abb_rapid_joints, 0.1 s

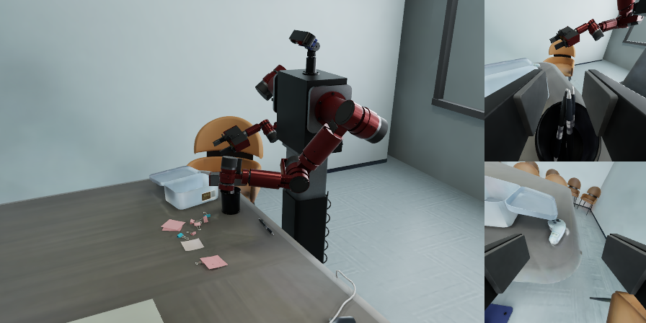R joints 51 -93 77 117 -50 -16 -155, 284 -429 139, 92 0 -38, 11 -96 27, 78. L joints -119 -110 101 -65 -66 94 82, 379 26 173, -34 -91 -22, -94 35 1, 34. Camera 939 1740 890, -32 -88 -34, -94 34 0
T_ROB_R: MoveAbsJ [51.0,-92.8,76.9,117.2,-49.9,-15.5,-154.7], vmax, fine, tool0;
T_ROB_R: g_MoveTo 77.5;
T_ROB_L: MoveAbsJ [-119.3,-110.2,100.8,-64.9,-66.2,94.0,82.3], vmax, fine, tool0;
T_ROB_L: g_MoveTo 33.8;

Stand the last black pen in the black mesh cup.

T_ROB_L: MoveAbsJ [-118.2,-107.9,104.3,-73.0,-64.2,99.0,74.0], vmax, fine, tool0;
T_ROB_L: g_MoveTo 34.4;
